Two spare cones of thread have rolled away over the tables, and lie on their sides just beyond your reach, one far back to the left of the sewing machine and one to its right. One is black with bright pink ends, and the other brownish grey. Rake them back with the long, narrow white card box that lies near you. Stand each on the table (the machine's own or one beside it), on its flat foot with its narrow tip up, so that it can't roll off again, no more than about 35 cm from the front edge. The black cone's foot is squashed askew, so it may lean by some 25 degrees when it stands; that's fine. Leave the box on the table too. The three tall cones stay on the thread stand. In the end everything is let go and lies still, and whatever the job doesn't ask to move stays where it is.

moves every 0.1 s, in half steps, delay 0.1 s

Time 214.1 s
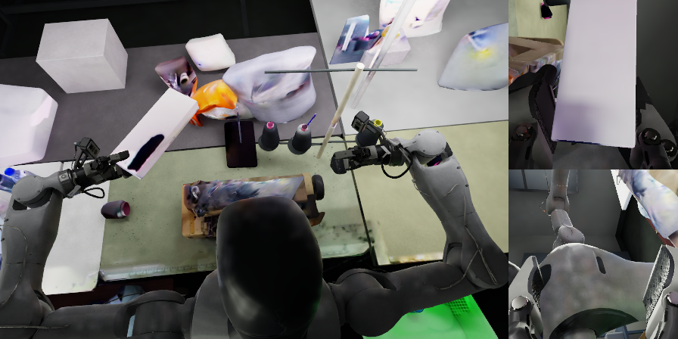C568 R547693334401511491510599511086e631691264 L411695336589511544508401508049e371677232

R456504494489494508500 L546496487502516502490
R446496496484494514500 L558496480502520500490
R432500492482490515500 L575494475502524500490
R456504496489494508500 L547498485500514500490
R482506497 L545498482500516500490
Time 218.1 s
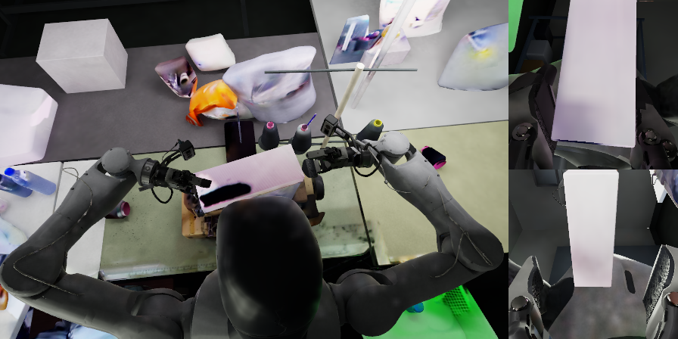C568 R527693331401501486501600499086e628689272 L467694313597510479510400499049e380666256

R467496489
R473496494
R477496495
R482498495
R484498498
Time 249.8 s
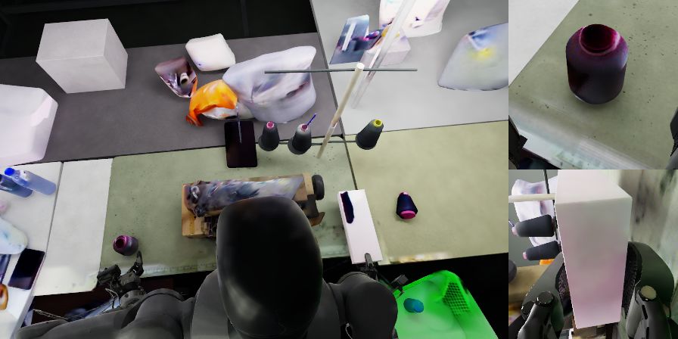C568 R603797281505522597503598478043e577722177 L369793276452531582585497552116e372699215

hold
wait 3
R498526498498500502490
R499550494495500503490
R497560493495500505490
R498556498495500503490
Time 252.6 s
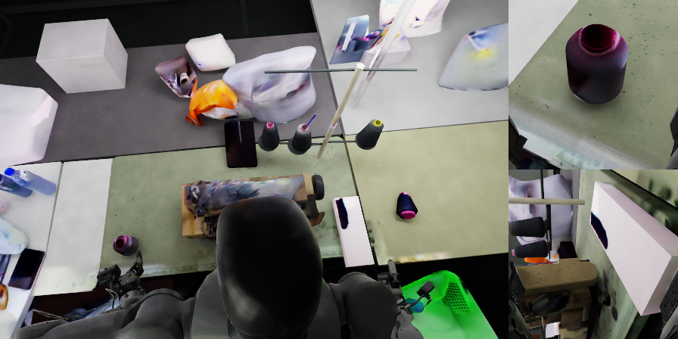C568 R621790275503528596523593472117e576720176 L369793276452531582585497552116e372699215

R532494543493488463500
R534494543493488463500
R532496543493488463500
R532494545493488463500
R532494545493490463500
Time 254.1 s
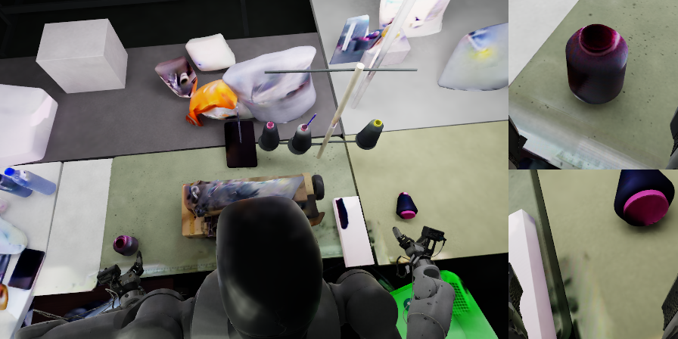C568 R646792307505551586595523481117e598732192 L369793276452531582585497552116e372699215

R543526537479490481500
R536524528482492485500
R524514516489496490500
R521512511491498493500
R519516509489496492500
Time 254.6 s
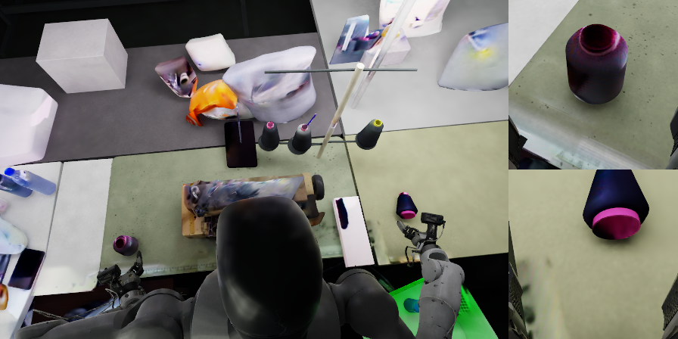C568 R653796313506561579598510485117e608732201 L369793276452531582585497552116e372699215

R521514511489496492500
R519512511491498493500
R517510509493500493500
R513508506495498495500
R512508504495498495500
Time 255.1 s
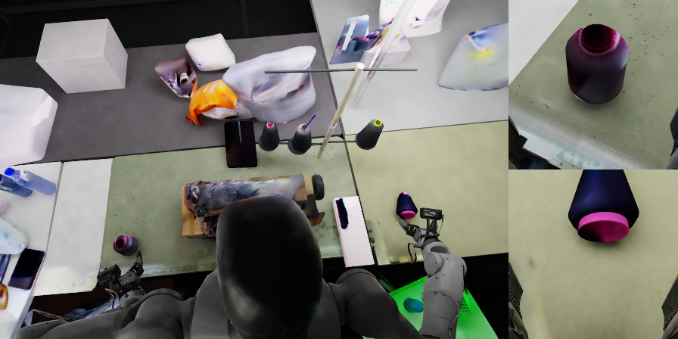C568 R656799316507566575599504487117e613731205 L369793276452531582585497552116e372699215

R514508504495498495500
R514510504495500495500
R510506501
R504504499
R504502499
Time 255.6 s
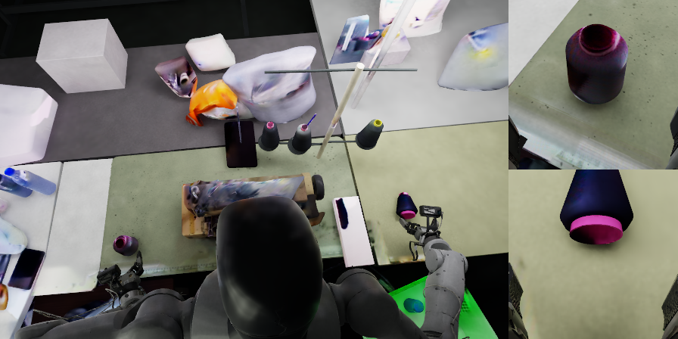C568 R658800317508568573599501489117e615730207 L369793276452531582585497552116e372699215

R504502499
R504502499
R502502498
hold
hold
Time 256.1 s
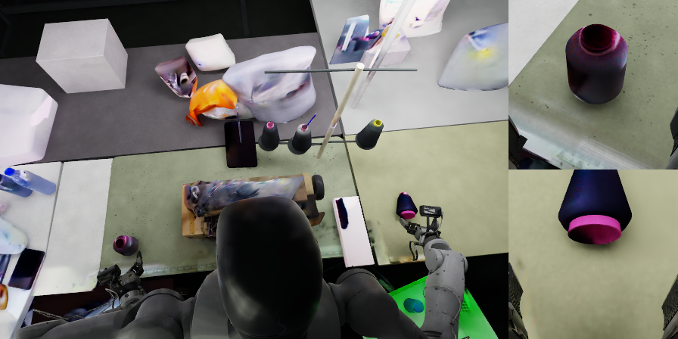C568 R659800317508568573599500488117e615731209 L369793276452531582585497552116e372699215

R504528513498498500500
R506554525
R503562533498498502500
R500536524
R502526525
R502528529
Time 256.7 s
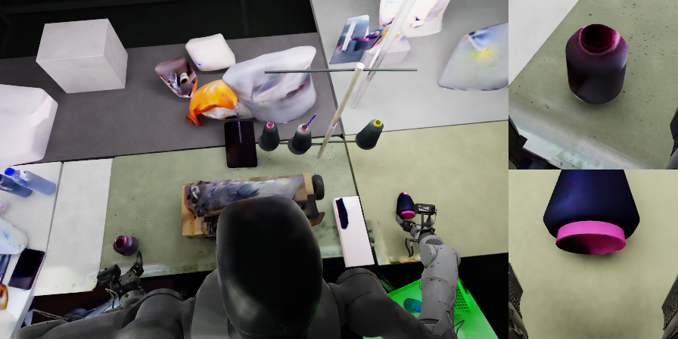C568 R660811322508570571599500489117e617734216 L369793276452531582585497552116e372699215

R500530526500498500500
R501520522
R501516520
R499512518
R500510516
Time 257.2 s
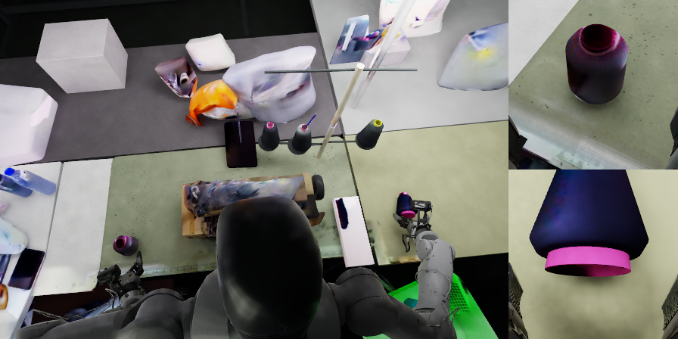C568 R660817327507570571599500490117e618737223 L369793276452531582585497552116e372699215

R500508512
R500508512
R500506512
R500506512
R499504510
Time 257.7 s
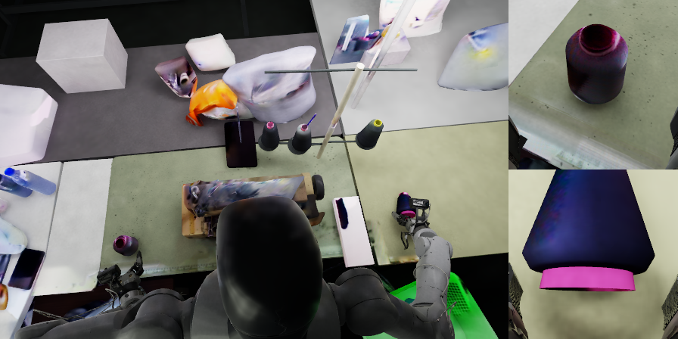C568 R661820329507570571599500490117e618738226 L369793276452531582585497552116e372699215

R499502506
hold
R500498502500498500460
R498498502500498500460
R500498500500500500460
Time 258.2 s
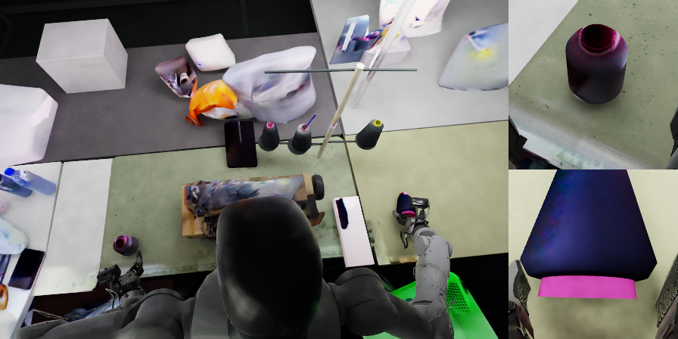C568 R660820330507570571600500490098e618739227 L369793276452531582585497552116e372699215

R500500498500500500460
R500500500500500500460
R500500500500500500460
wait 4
R482486487
R463472474500498500490
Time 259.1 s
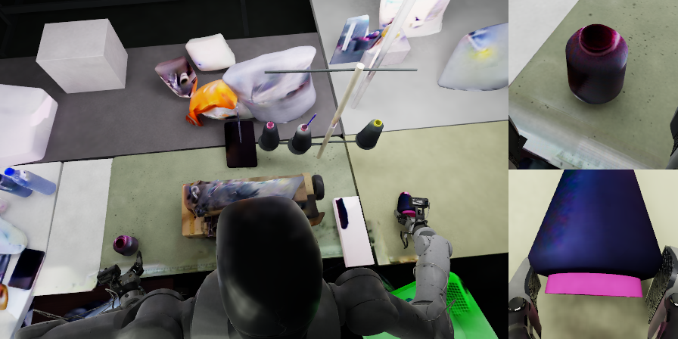C568 R660819330507570571600500490090e618738226 L369793276452531582585497552116e372699215

R442478465502488500490
R437492458500480500490
R441506459500480502490
R452508467500484502490
R472506482500492500490
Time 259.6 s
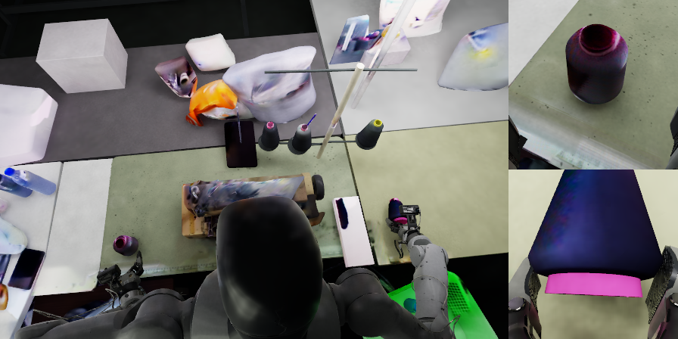C568 R647817321498570571600500502090e616735215 L369793276452531582585497552116e372699215

R481508489
R481514491
R485512492502500502519
R492504497502500502519
R498498502500500500516
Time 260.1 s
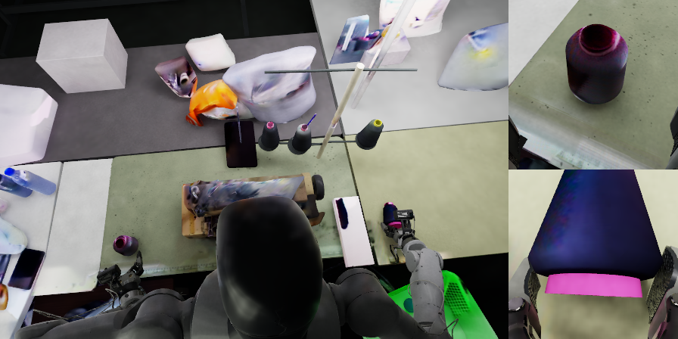C568 R643820318497570571600500505098e615735213 L369793276452531582585497552116e372699215

hold
hold
hold
hold
R498500502484500500500
R497498504468500499500
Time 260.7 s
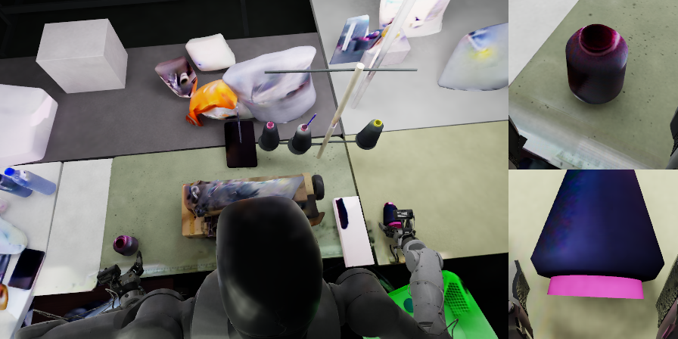C568 R643821317497574567600501504107e616734214 L369793276452531582585497552116e372699215

R500488516464498497500
R501486520464498497500
R499488520464496497500
R497488518462496496500
R502492516462498496500
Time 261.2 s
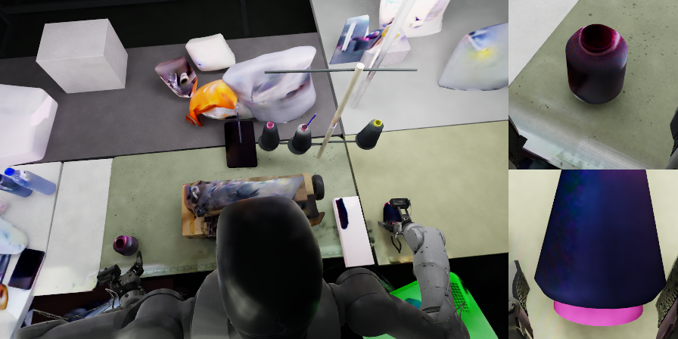C568 R643820318498591541600501504107e622730224 L369793276452531582585497552116e372699215

R504492517464498497500e523488580
R504496515462498496500e516492585
R504496517462498496500
R505496519464498495500
R505498519464500495500
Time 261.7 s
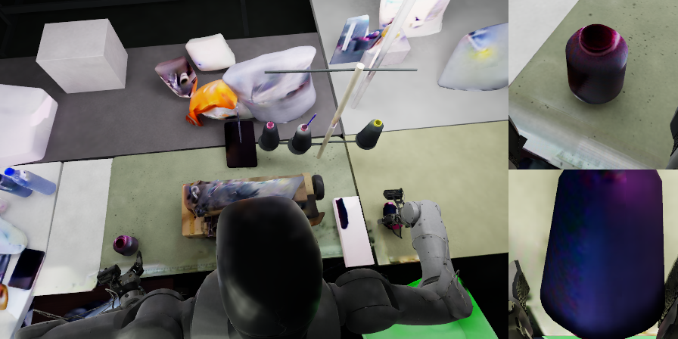C568 R642821319500600502600500505107e625729247 L369793276452531582585497552116e372699215

R503502519464500497500
R495504519466500499500
R491506521465502501500e451518610
R489508519464502501500e453486626
R495500518480500499500
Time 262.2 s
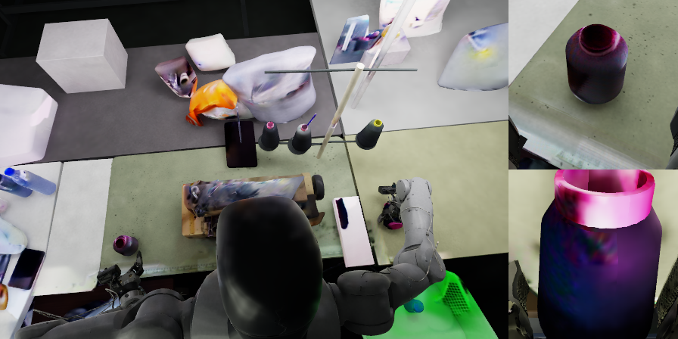C568 R643823319501595468600500505108e618734267 L369793276452531582585497552116e372699215

R502492516494500497500
R503496507500500500460
R502500500500500500460
R500500500500500500460
R500500500500500500460
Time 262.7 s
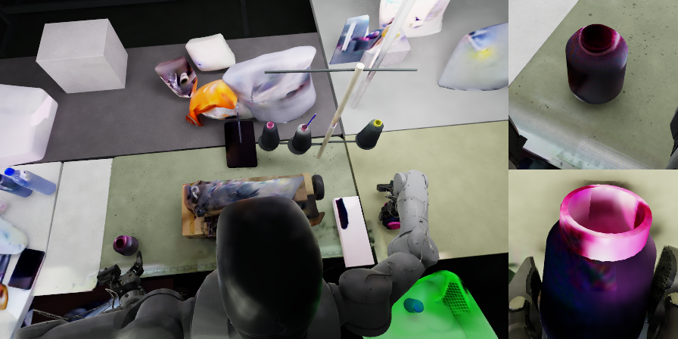C568 R643822321502594466600500505089e615732275 L369793276452531582585497552116e372699215

R500500500500500500460
R500500500500500500460
R500500500
hold
R500500500
hold
R499478504516500500490
R499458506530500500490
R514450498535496497490
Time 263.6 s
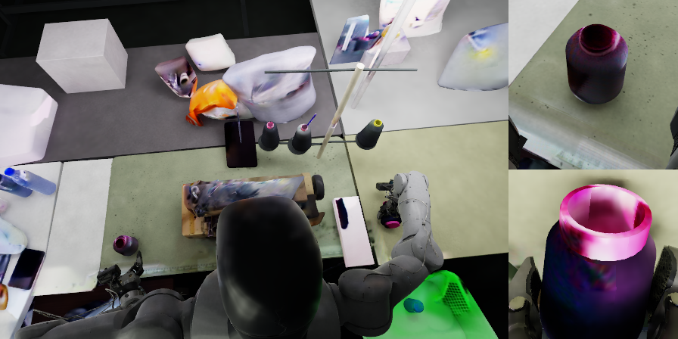C568 R641821323500597474600501504089e619729271 L369793276452531582585497552116e372699215

R521456493535496497490
R515468492535496497490
R518476490533498495490e540382461
R516480490531496494490
R518482488531496494490
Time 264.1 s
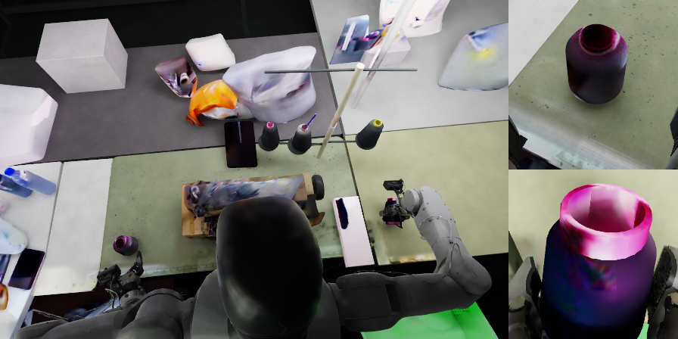C568 R641812325498599513600501505089e632706254 L369793276452531582585497552116e372699215

R518482490531496496490
R516484488529496496490
R511484494533498497490
R507484497535498499490
R505488497533498499490
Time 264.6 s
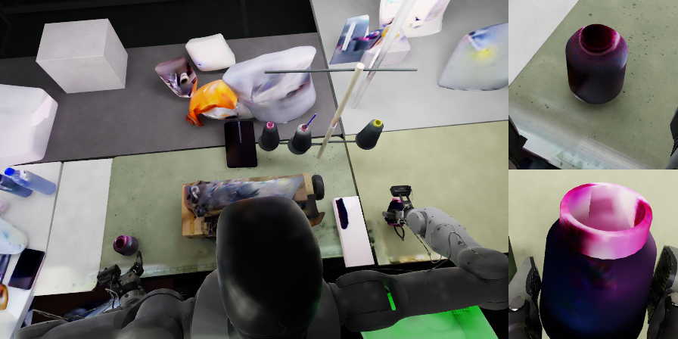C568 R642809326499590544600499506089e632687256 L369793276452531582585497552116e372699215

R504490503535498499490
R501492504536498499490
R502496502536498501490
R498502502534498501490
R500504502534498501490
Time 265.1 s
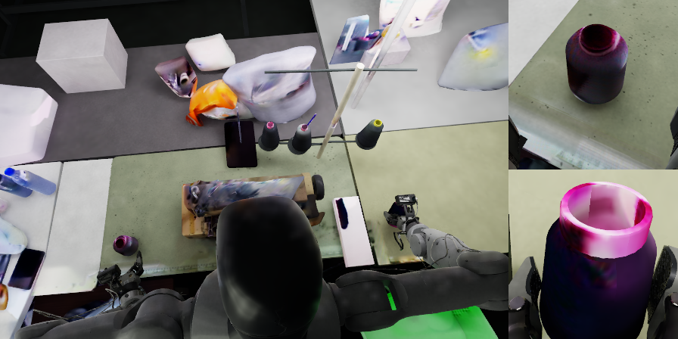C568 R643806327498571571600497506089e633689255 L369793276452531582585497552116e372699215

R500506502536498501490
R502510502536498501490
R500514500536500501490
R500516502536500501490
R500518502536500501490
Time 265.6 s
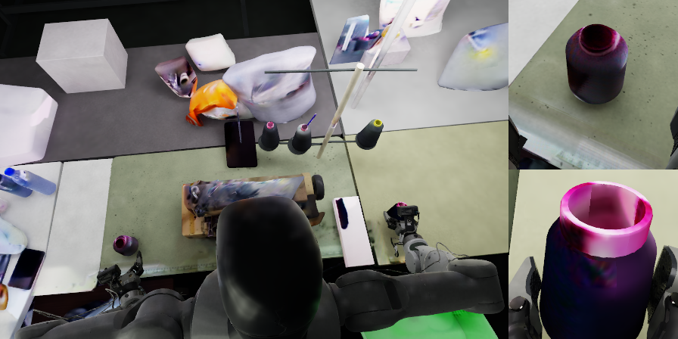C568 R643807328496546589600496506089e633702252 L369793276452531582585497552116e372699215

R500516502536500503490
R497514504536498503490
R499512508538500502490
R501508508524502502490
R499504504508502501490
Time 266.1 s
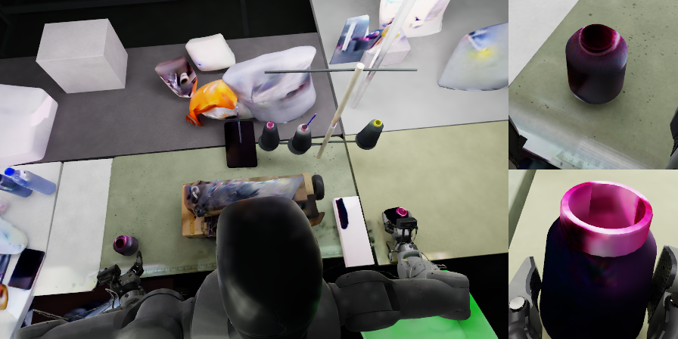C568 R643810328495518598600495506089e629723247 L369793276452531582585497552116e372699215

R501494506
R503492507
R503494507
R503494507
R501496504
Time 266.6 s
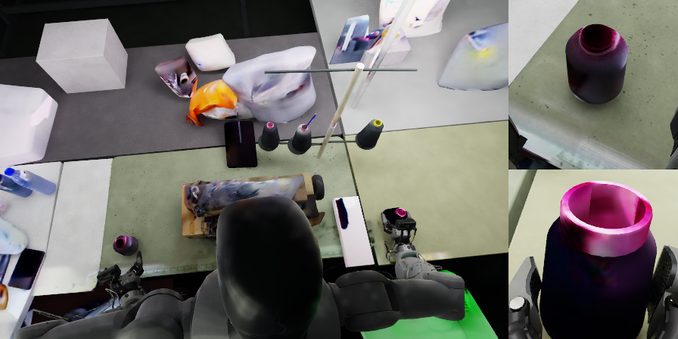C568 R643811329496516599600495505089e627726246 L369793276452531582585497552116e372699215

hold
hold
R500504500
R500510500
R498510500
R498510500
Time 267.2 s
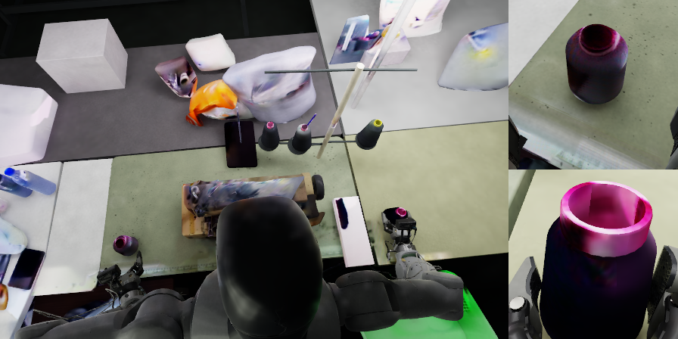C568 R643811329495515599600495505089e627728246 L369793276452531582585497552116e372699215

R498512500
R498510500
R498512500
R498514500
R498512498
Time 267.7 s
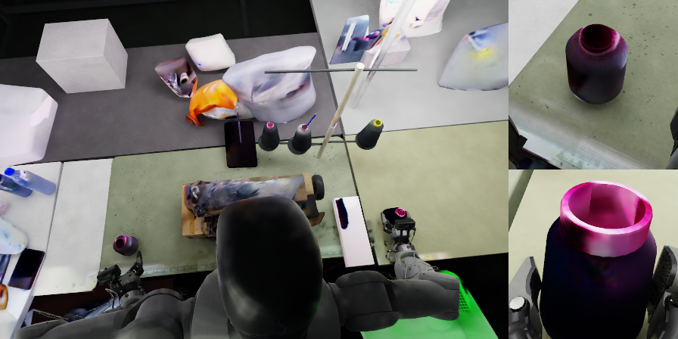C568 R643813329495515599600495505089e626730246 L369793276452531582585497552116e372699215

R496512497
R500500500
R500500500500500500490
hold
hold
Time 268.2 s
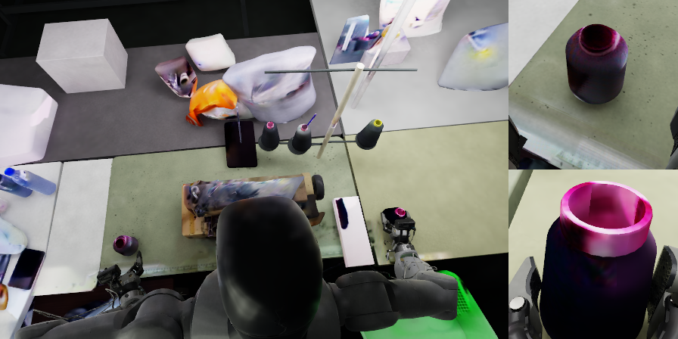C568 R644813330495515599600495506089e625730246 L369793276452531582585497552116e372699215

hold
hold
R498502500500500500514
R498502500500500500512
R500502500500500500511
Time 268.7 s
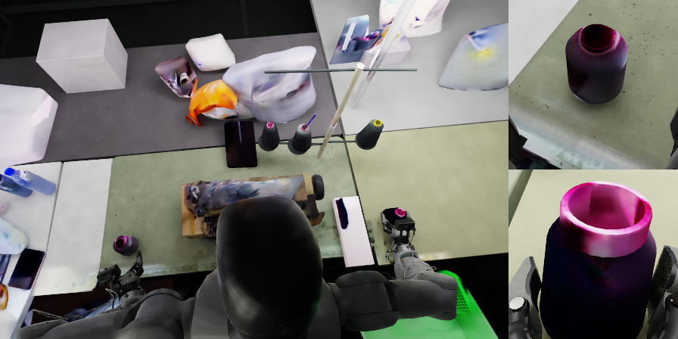C568 R643813330495514599600495505098e625731246 L369793276452531582585497552116e372699215

hold
hold
hold
hold
R498500498500500500518
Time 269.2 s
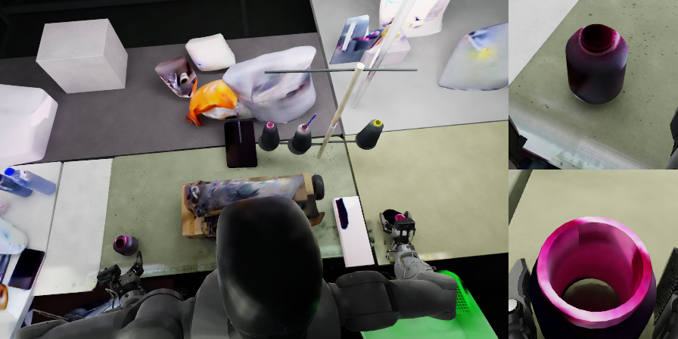C568 R644813330495514599600494505100e625731246 L369793276452531582585497552116e372699215

R498500498500500500518
R500500500500500500512
hold
hold
hold
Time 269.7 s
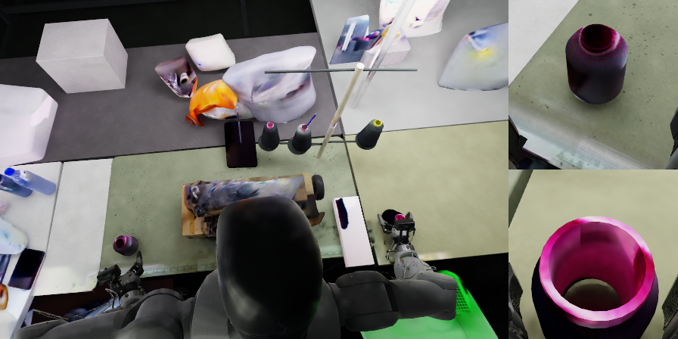C568 R643813330495514599600494505117e625730246 L369793276452531582585497552116e372699215

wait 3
R500490470
R503482442
R503484440
R503470436488500498500
R501452423482500499500
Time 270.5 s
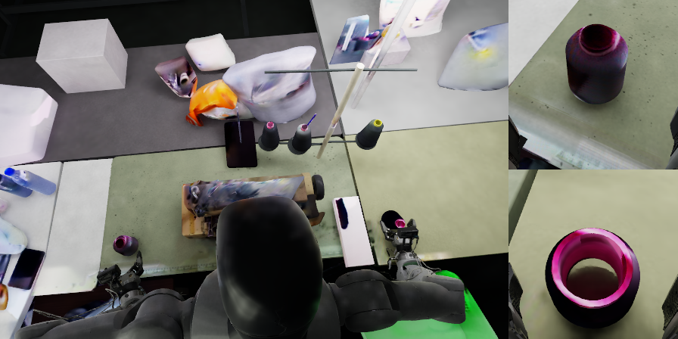C568 R644809319497516599600495504117e629721246 L369793276452531582585497552116e372699215

R501432425470498498500
R499426435462500498500
R499448465476498498500
R498480488490496497500
hold
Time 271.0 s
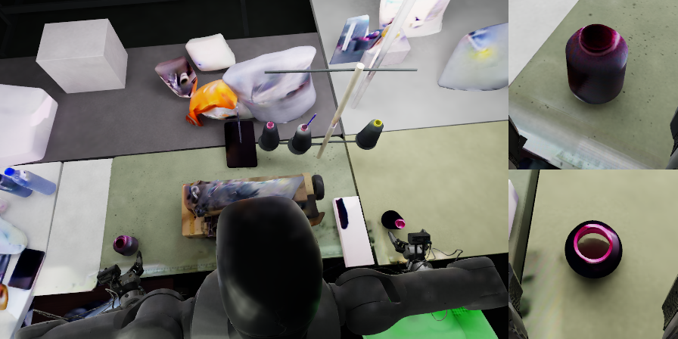C568 R644797307497534594600495505117e633697253 L369793276452531582585497552116e372699215

hold
hold
hold
hold
hold
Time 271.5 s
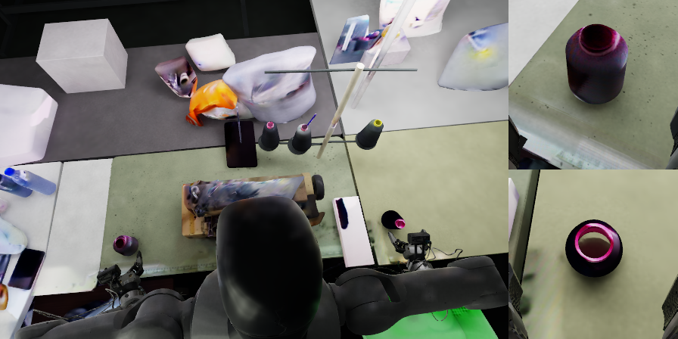C568 R644797307497535594600494506117e633697253 L369793276452531582585497552116e372699215

hold
hold
hold
hold
hold
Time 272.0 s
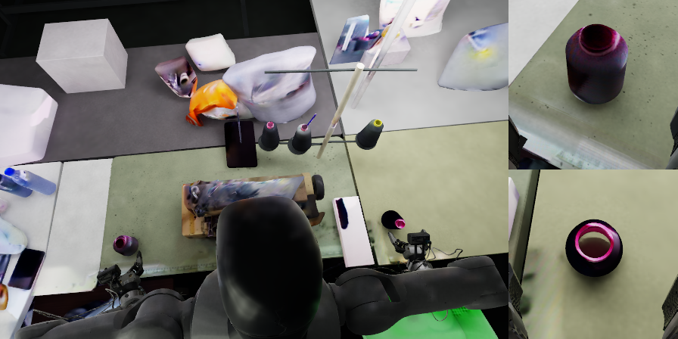C568 R644797307497535594600494506117e633697253 L369793276452531582585497552116e372699215

hold
hold
hold
hold
hold
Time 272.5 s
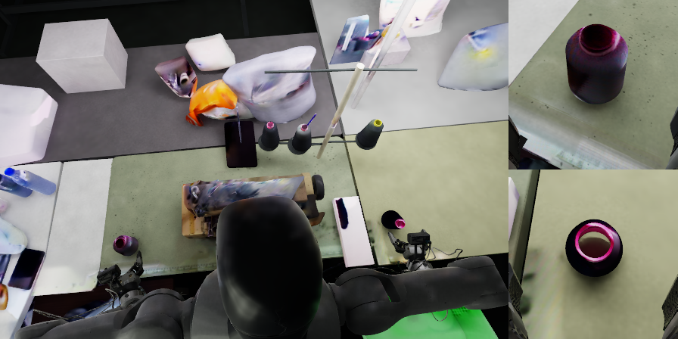C568 R644797307497535594600494506117e633697253 L369793276452531582585497552116e372699215

done
